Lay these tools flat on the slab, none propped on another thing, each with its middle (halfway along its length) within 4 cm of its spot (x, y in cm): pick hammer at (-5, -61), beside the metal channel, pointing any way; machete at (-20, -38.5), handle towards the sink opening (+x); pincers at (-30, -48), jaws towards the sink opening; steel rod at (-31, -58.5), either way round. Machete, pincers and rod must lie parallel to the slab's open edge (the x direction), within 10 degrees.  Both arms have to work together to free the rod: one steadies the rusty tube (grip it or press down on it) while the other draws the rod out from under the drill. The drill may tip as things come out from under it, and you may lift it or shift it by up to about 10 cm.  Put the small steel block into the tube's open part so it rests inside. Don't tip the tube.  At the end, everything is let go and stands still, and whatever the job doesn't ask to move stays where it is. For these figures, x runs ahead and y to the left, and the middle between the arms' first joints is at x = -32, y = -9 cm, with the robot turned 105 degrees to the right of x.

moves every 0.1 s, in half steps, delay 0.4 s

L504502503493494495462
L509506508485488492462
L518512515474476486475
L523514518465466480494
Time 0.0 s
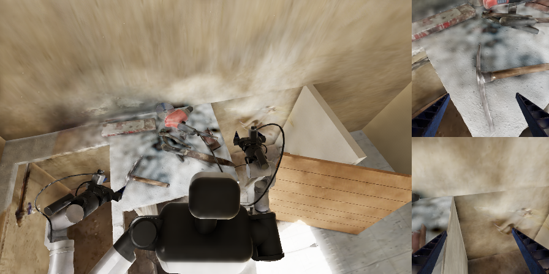C556 R564747426489523597599500511103e576772313 L401753352529559575593501463103e402709240

L531518519457460479500
L531520523455454481500
L533522523456450483500
L531522521458446483500
L529524519458442485500
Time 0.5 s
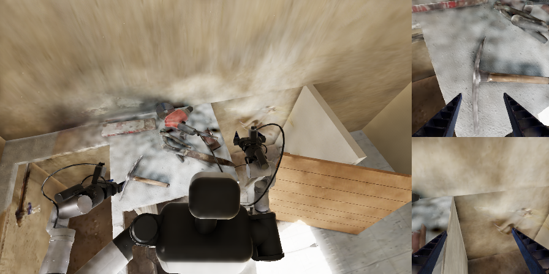C556 R564747426489523597599500511103e576772313 L405755356521573565597479492066e398694249

L525526518459440489500
L523528522462438494500
L523532522464436496500e464540624
L519536519470436499500e472552621
L517536519473438502500
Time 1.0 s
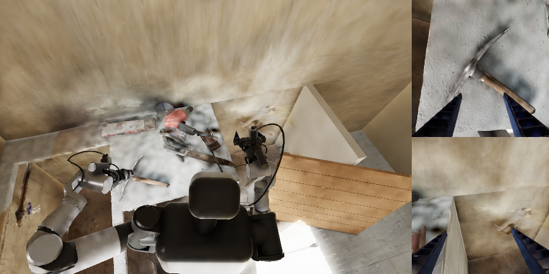C556 R564747426489523597599500511103e576772313 L412761361506591540582472550066e391679274

L514534512475444504500
L512528512479452507500
L507518509487466506500
L505512507493480505500
L499506504497490504500
